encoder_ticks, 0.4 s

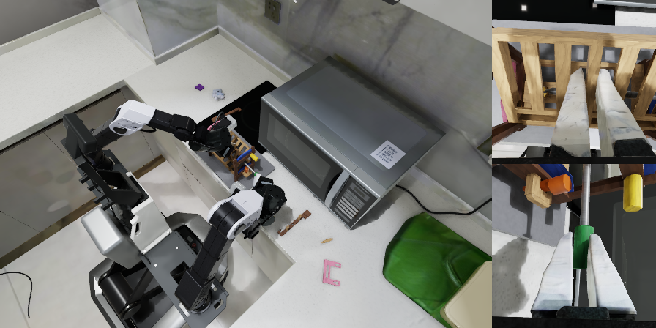R joints 4 124 -32 -64 46 -87, 399 -175 101, 57 76 -32, 49 0 87, 16. L joints -51 138 -117 36 30 -43, 411 -17 128, 71 0 -70, -1 -100 -1, 11. Camera 37 -514 989, 35 39 -85, 74 -67 0
2097,3457,1688,1317,2568,1056,16,1471,3620,722,2456,2392,1563,11

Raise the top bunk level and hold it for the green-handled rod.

2097,3457,1688,1317,2568,1056,0,1427,3544,1088,2004,2540,1642,10
